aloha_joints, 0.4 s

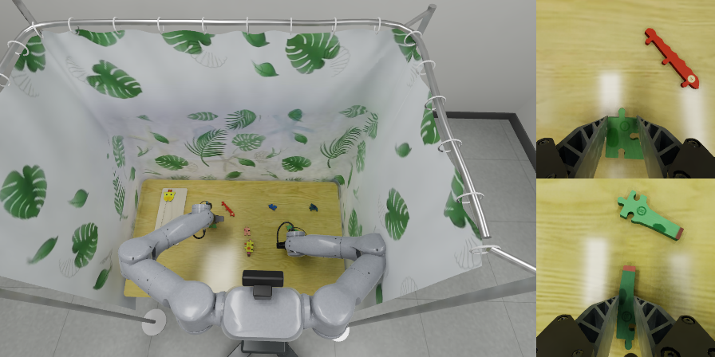R joints -19 -45 -24 -112 130 7 -59, 333 -116 23, 24 1 -97, 6 -100 0, 13. L joints 18 -31 14 -94 -123 29 41, 443 277 46, 30 2 -95, 4 -100 0, 29. Camera -84 -14 1407, 50 1 -87, 3 -100 0
[0.318, -0.535, 0.248, -1.633, -2.147, 0.515, 0.711, 0.37, -0.332, -0.788, -0.423, -1.954, 2.273, 0.123, -1.026, 0.16]

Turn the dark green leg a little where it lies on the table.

[0.318, -0.535, 0.248, -1.633, -2.147, 0.515, 0.711, 0.28, -0.345, -0.794, -0.412, -1.958, 2.292, 0.082, -1.051, 0.07]
